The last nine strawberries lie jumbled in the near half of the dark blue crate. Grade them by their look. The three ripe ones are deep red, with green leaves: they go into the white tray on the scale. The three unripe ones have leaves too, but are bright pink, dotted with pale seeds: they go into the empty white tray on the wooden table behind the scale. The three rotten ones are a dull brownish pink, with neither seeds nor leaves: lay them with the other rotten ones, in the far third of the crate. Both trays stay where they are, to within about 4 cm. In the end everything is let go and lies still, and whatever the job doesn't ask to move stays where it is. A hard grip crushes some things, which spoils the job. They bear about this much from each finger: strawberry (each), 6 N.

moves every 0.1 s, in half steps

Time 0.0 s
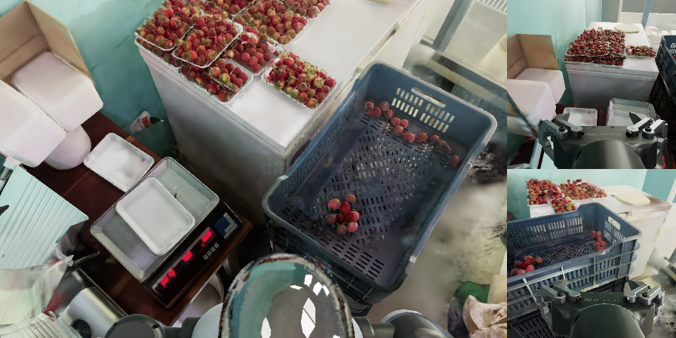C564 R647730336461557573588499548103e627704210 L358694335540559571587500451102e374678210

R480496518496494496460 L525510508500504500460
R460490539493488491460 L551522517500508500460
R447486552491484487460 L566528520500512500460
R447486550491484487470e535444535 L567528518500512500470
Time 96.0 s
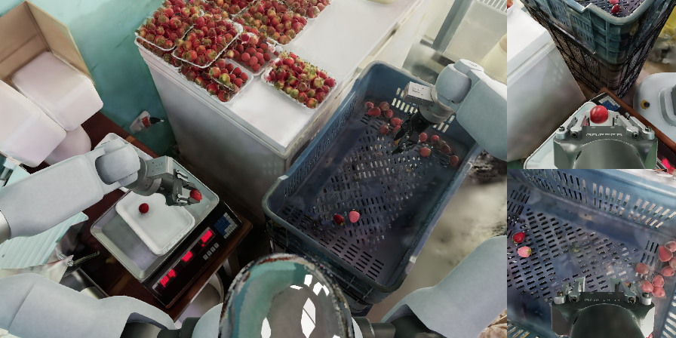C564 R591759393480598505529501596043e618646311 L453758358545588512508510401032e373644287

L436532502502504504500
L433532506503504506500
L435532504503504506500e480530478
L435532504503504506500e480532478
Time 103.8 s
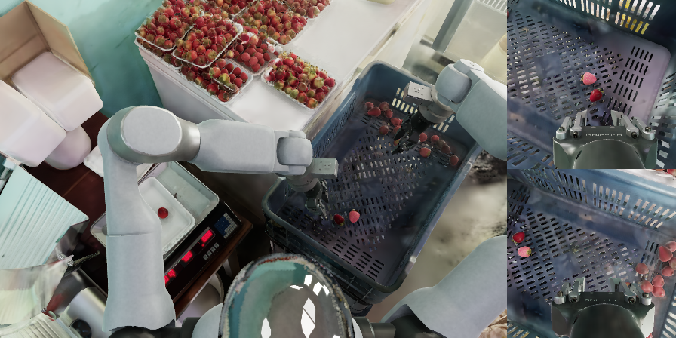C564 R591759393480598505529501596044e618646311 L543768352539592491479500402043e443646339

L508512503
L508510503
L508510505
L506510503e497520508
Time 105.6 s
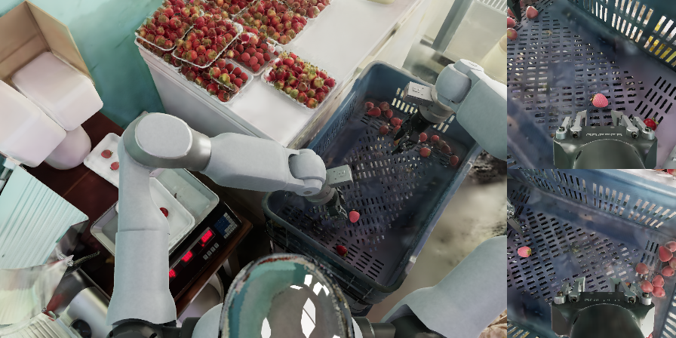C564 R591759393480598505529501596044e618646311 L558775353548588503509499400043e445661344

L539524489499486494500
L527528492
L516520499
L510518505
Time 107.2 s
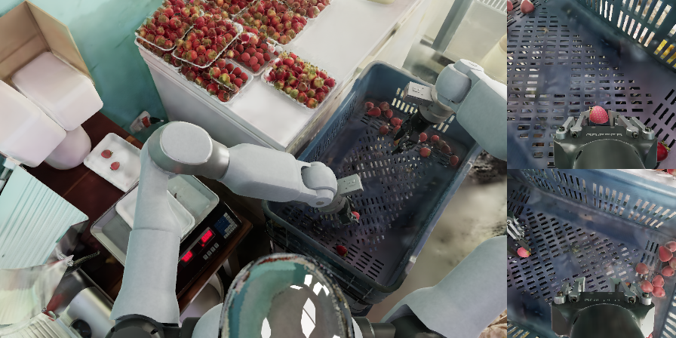C564 R591759393480598505529501596044e618646311 L566784352549587504512498401033e453670345

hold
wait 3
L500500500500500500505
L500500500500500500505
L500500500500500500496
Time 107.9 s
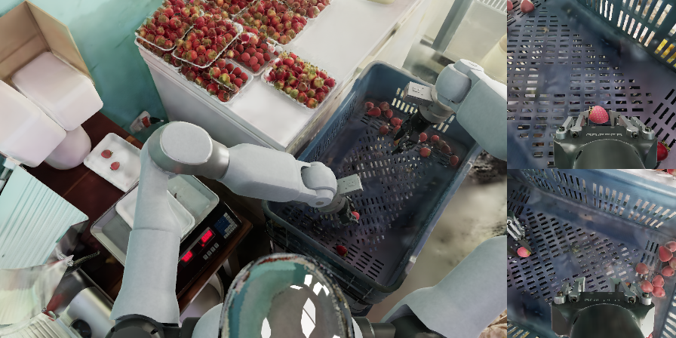C564 R591759393480598505529501596044e618646311 L566785352549587504512498401036e453671345

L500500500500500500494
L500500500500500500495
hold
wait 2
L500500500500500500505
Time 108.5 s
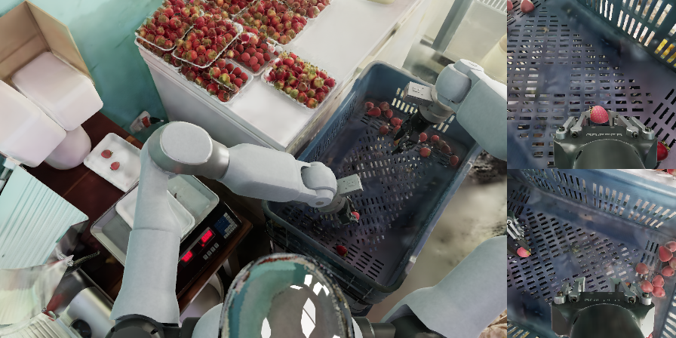C564 R591759393480598505529501596044e618646311 L566785352549587504512498401032e453671345

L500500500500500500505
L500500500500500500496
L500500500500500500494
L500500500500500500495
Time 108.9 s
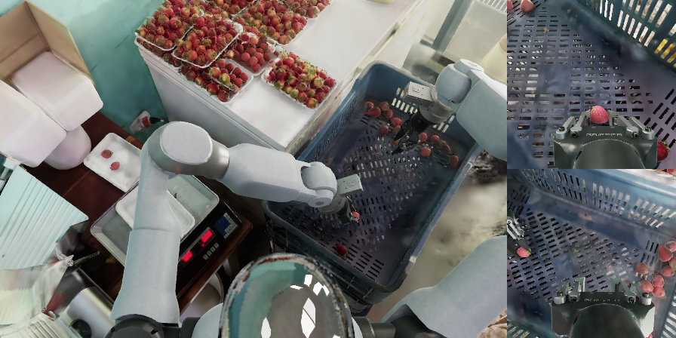C564 R591759393480598505529501596044e618646311 L566785352549587504512498401031e453670345

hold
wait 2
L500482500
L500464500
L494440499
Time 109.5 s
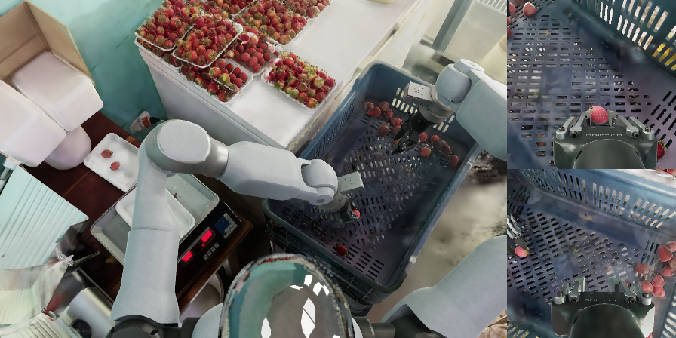C564 R591759393480598505529501596044e618646311 L566780352549587504513498401030e451667345

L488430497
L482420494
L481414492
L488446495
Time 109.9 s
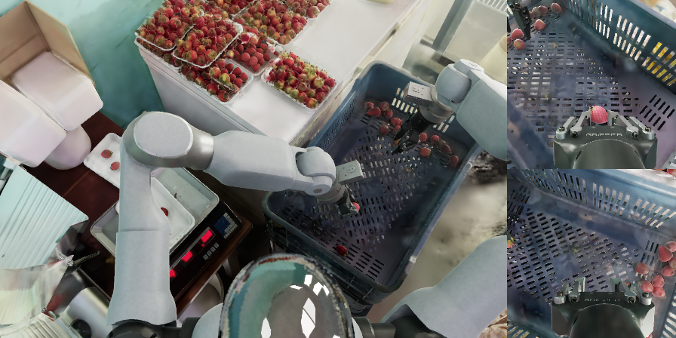C564 R591759393480598505529501596044e618646311 L562765352549587504513498401030e446658343

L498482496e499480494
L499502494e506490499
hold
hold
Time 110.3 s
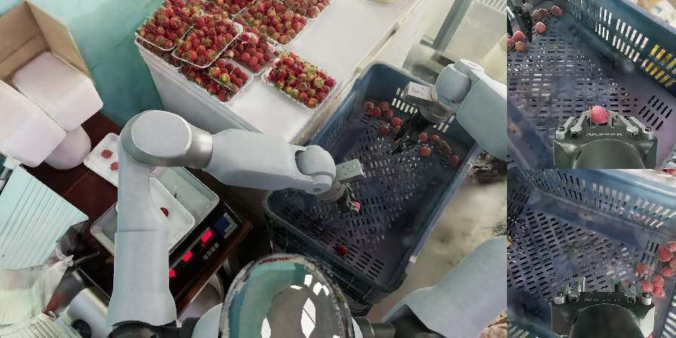C564 R591759393480598505529501596044e618646311 L562765352549587504513498401030e446656343

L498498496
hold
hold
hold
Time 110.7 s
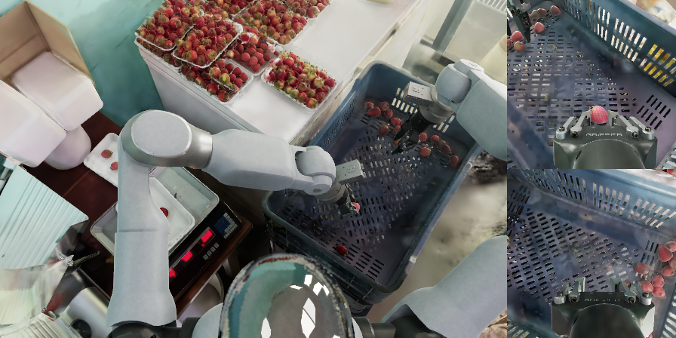C564 R591759393480598505529501596044e618646310 L562765352549587504512497401030e445656342

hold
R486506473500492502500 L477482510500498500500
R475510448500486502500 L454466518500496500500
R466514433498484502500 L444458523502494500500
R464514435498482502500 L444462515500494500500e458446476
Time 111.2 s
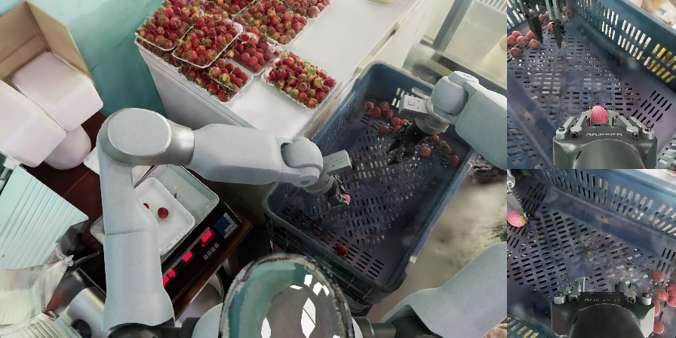C564 R587760383479598502520502598044e621645306 L554758355550587506516498401030e437651340

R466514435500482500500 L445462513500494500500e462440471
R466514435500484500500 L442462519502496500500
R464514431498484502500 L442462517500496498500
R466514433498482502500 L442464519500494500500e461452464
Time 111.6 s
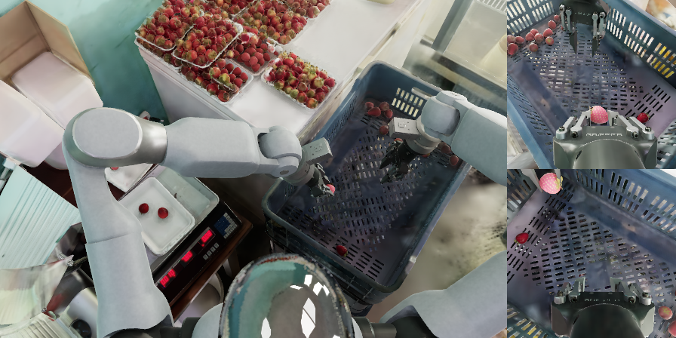C564 R581763372478598500510502599044e624644301 L544751359550586508519498402030e428643335

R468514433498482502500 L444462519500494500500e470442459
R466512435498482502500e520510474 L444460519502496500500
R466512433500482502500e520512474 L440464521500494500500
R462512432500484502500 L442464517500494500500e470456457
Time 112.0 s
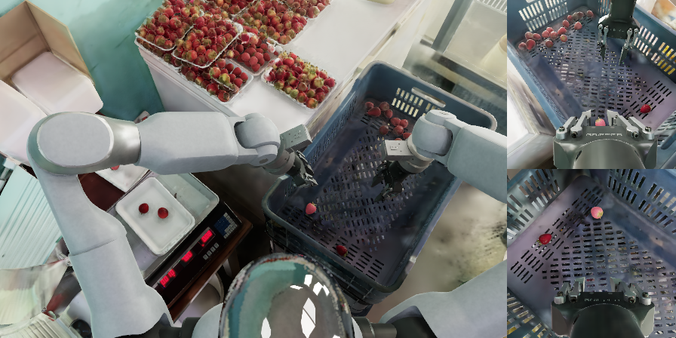C564 R574766358477597496496503600044e628645296 L531741363550586510524498403029e419633326

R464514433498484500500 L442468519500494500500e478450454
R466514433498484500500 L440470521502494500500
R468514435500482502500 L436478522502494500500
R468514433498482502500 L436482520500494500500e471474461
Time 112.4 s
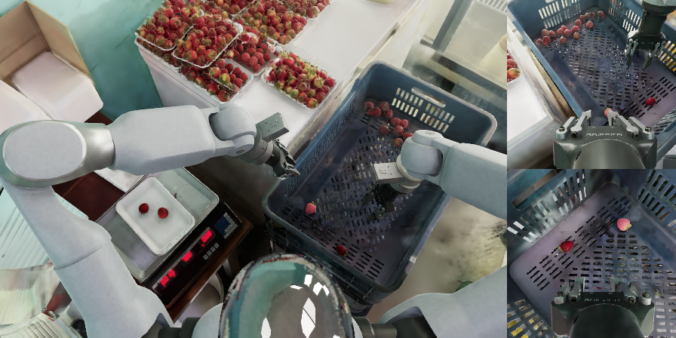C564 R567769345478597493484503599044e629645293 L519735368550586513528499404029e413627318

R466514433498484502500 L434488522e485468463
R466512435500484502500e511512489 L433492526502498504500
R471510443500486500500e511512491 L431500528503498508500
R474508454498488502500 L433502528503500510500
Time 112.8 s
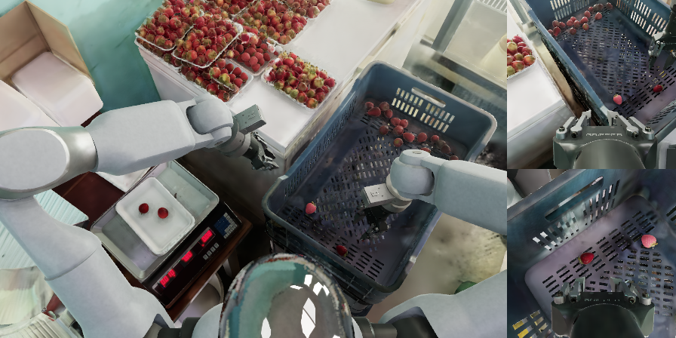C564 R562771334478597490475504597044e631646291 L507734372548587514529500404029e410623313

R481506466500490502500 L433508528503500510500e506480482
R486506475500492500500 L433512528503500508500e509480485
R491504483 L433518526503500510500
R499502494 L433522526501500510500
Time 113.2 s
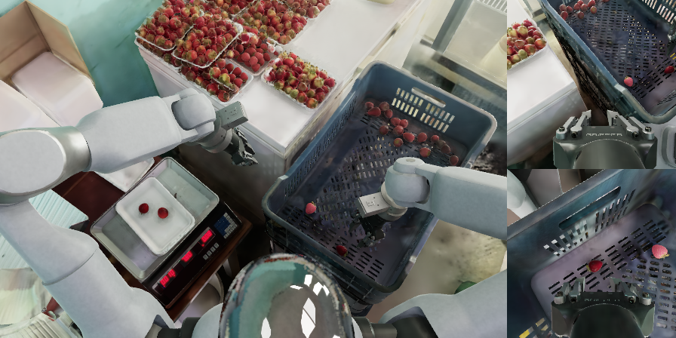C564 R559772329478597489470504595044e631647291 L492737377541590516527504404029e410620310

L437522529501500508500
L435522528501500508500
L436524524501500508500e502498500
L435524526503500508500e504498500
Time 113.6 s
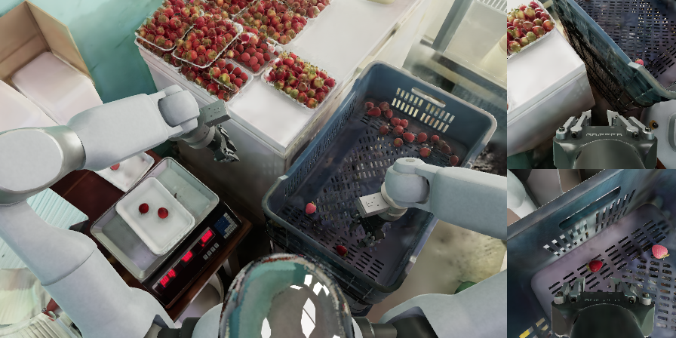C564 R559772329478597489470504595044e631647291 L480742382536592517526507404029e409621310

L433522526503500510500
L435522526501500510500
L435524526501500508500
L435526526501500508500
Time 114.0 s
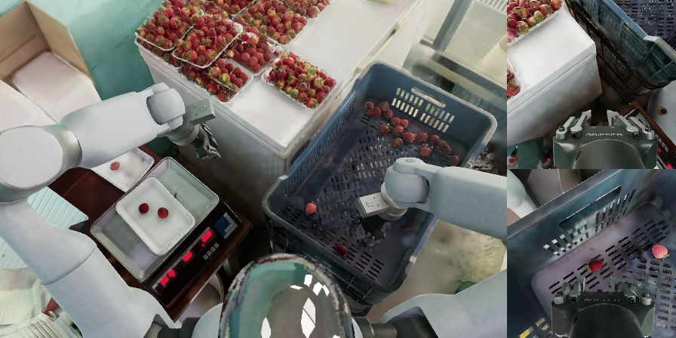C564 R559772329478597489470504595044e631647291 L467746386530594518525510404029e408622310

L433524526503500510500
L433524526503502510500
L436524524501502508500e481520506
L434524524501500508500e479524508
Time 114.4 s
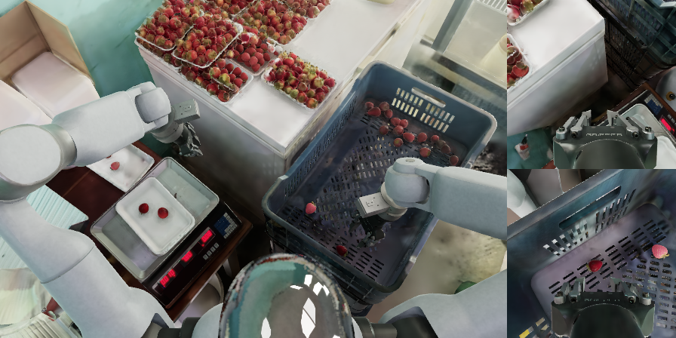C564 R559772329478597489470504595044e631647291 L454751391524595519523514404029e406624312

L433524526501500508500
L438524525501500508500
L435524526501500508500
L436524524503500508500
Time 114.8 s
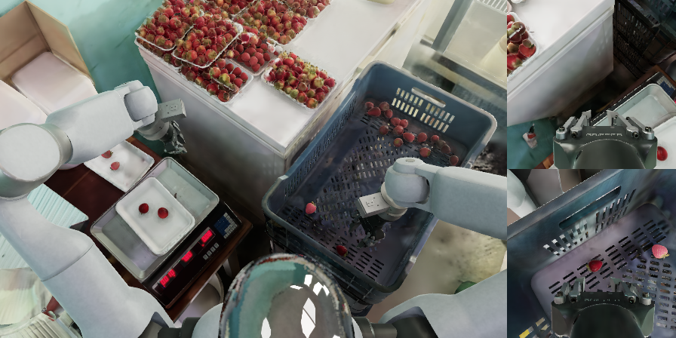C564 R559772329478597489470504595044e631647291 L442756396518596520521516404029e405627314

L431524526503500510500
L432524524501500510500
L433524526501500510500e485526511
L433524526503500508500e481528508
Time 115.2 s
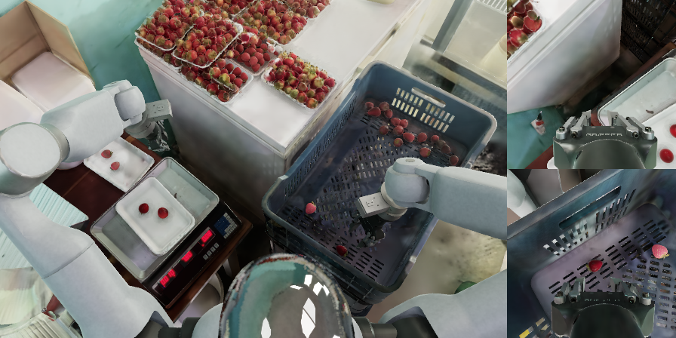C564 R559772329478597489470504595044e631647291 L429760401512597521519519404029e403631316

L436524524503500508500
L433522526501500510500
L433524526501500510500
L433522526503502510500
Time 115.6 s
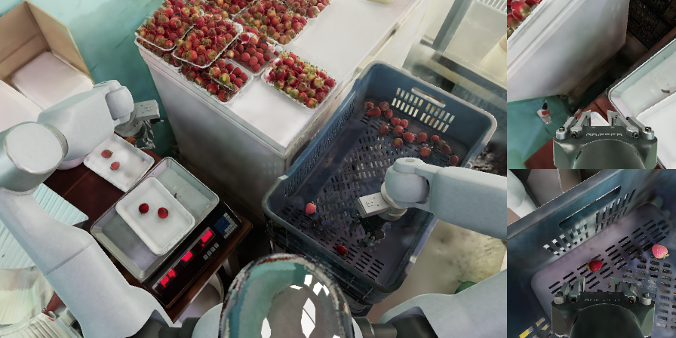C564 R559772329478597489470504595044e631647291 L416765405506597523517521404029e402635318

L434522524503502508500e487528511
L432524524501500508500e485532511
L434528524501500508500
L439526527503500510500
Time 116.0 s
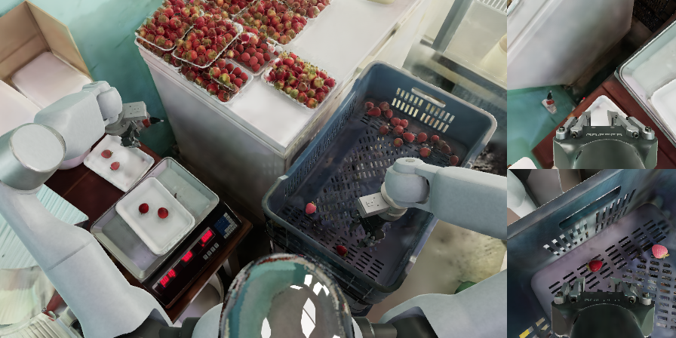C564 R559772329478597489470504595044e631647291 L404770410501597524515524404029e400641321

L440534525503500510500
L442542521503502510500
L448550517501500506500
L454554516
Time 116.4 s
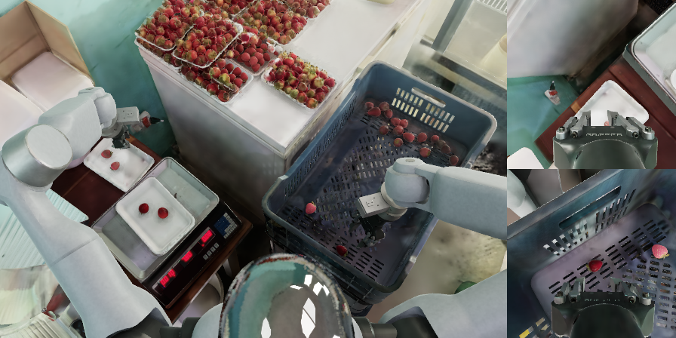C564 R559772329478597489470504595044e631647291 L394779413496597525513526404029e401648325

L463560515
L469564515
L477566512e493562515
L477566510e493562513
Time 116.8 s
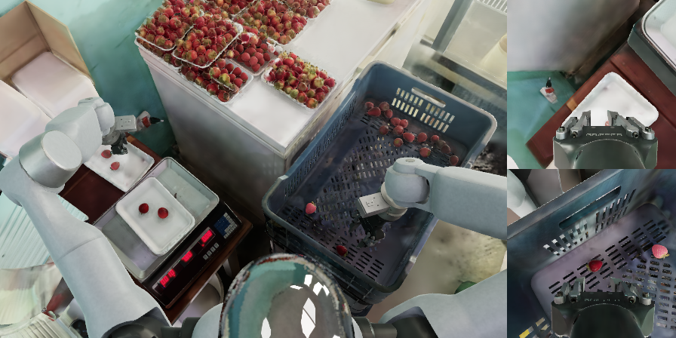C564 R559772329478597489470504595044e631647291 L389791415496597525513525404029e400658328

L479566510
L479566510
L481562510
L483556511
